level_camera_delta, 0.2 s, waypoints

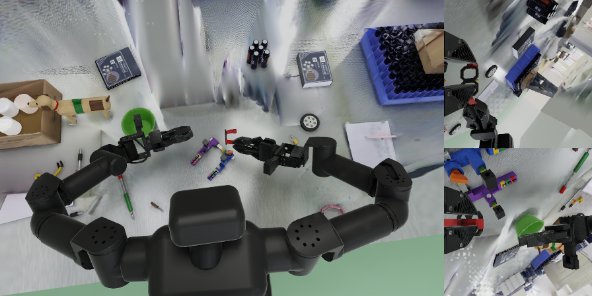R 51 1058 349, -87 38 31, -6 -71 70, 16. L -137 1047 392, 94 9 32, 31 -61 -73, 31. Camera 1224, -1 96 30, 100 1 0

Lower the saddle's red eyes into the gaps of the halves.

R452496515502493519484 L498514502499500498499
